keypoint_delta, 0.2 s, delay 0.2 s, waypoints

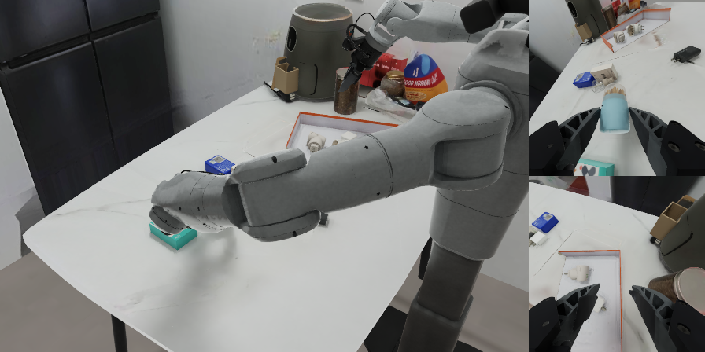R 248 651 1354, -48 87 15, 29 0 96, 52. L -99 748 901, 25 62 75, 76 35 -55, 44. Camera 817, 0 59 81, 100 0 0

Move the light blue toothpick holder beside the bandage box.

R500500500500500496502500504 L500541496492496504513508490
